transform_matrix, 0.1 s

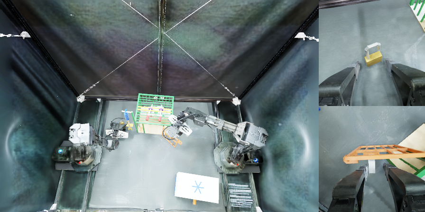R 112 -102 179, -23 23 -95, 67 74 1, 24. L 221 265 11, 86 -12 -49, -14 -99 -1, 44. Camera -216 10 1234, 44 -1 -90, 1 -100 2
right matrix: -0.701 0.675 -0.232 0.112 0.635 0.738 0.230 -0.102 0.326 0.014 -0.945 0.179; gripper: 0.024
left matrix: 0.486 -0.139 0.863 0.221 -0.074 -0.990 -0.117 0.265 0.871 -0.007 -0.492 0.011; gripper: 0.044

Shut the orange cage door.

right matrix: -0.696 0.678 -0.236 0.112 0.645 0.735 0.208 -0.106 0.314 -0.007 -0.949 0.175; gripper: 0.031
